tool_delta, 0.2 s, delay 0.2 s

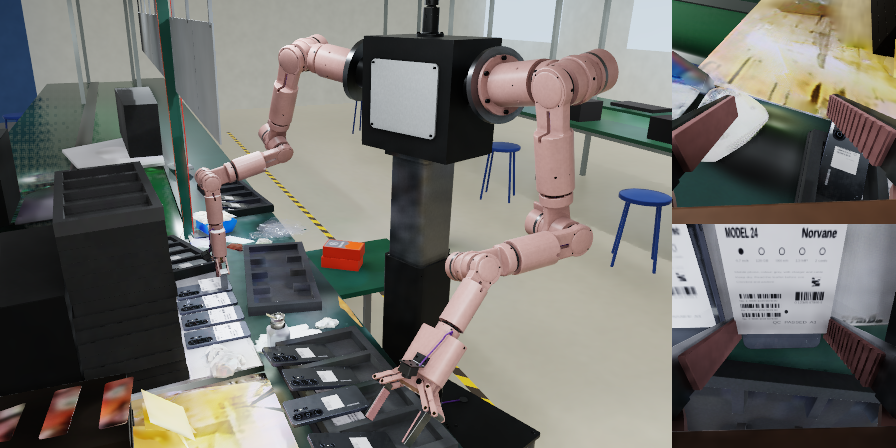R -358 815 1685, 3 100 2, -36 -1 93, 76. L 82 657 799, -56 68 -48, -64 2 77, 81. Base. Camera 849, 0 34 94, 100 0 0

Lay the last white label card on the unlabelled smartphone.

R498497480500500499505 L500500500500500500500
